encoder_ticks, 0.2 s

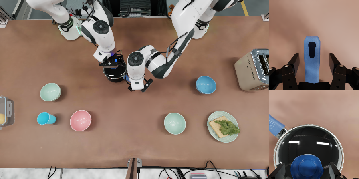R joints 31 12 15 -128 -5 140 44, 375 -128 119, 0 0 -100, 9 -100 0, 89. L joints -36 44 -12 -84 11 126 -101, 513 25 81, -1 0 -100, 76 -65 -1, 60. Camera 827 26 940, -32 -1 -95, 0 100 -1
2395,2187,2224,594,1996,3638,2554,89,1643,2545,1907,1091,2173,3483,894,60

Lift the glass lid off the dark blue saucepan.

2395,2187,2224,598,1996,3633,2554,89,1646,2529,1906,1069,2173,3492,894,60
